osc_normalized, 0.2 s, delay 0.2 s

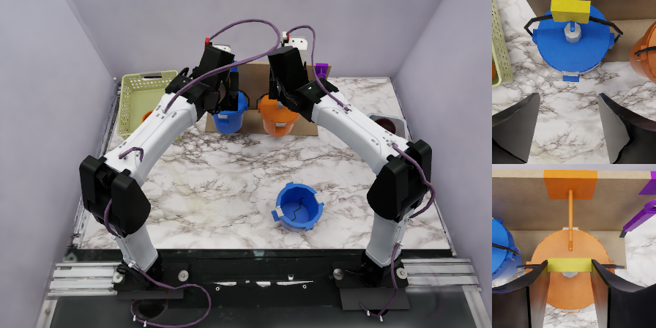R 483 -75 253, 87 -5 -48, -5 -100 1, 44. L 438 114 249, 76 -5 -65, -7 -100 -1, 66. Camera -109 44 852, 49 -1 -87, -1 -100 0

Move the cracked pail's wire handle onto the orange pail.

[-0.004, -0.001, 0.000, 0.000, 0.000, 0.000, 0.26, 0.000, 0.000, 0.000, 0.000, 0.000, 0.000, -0.48]
